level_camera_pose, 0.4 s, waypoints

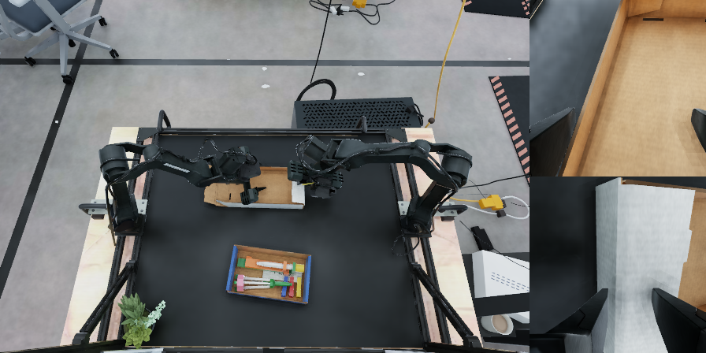R 128 969 425, -41 91 0, -91 -41 1, 29. L -16 987 458, 72 65 25, 20 16 -97, 80. Camera 1025, 0 91 42, 100 0 0
R532742356459591500409459501029 L496747365572565525520516403080

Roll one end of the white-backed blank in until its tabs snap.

L495744366570566526520517404080
